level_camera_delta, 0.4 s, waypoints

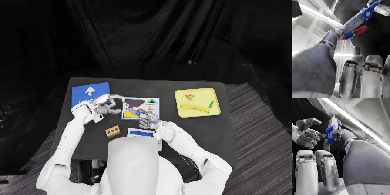R -37 880 318, -59 -79 -15, 73 -45 -52, 14, tips -41 -85 195, -40 -105 195, -22 -77 99, -3 -78 93, 16 -85 82. L -128 824 340, 94 2 -33, 33 -1 94, 37, tips -50 70 198, -51 116 198, -28 75 100, -8 77 94, 9 86 86. Camera 1154, 0 90 43, 100 0 0

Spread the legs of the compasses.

R513511502509497482486t500500500i500500500m500500500 L490517502490500519499r500500500l500500500
